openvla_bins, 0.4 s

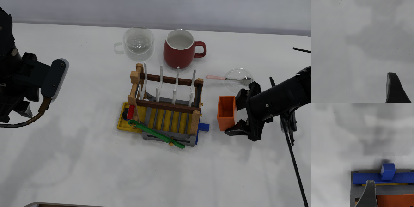R 185 41 712, -54 37 76, -18 83 -53, 60. L -255 5 595, -5 53 85, -14 83 -53, 29. Camera 694, 0 -54 -84

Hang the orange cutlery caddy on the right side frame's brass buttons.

120 129 131 126 129 129 48 128 128 128 128 128 128 76
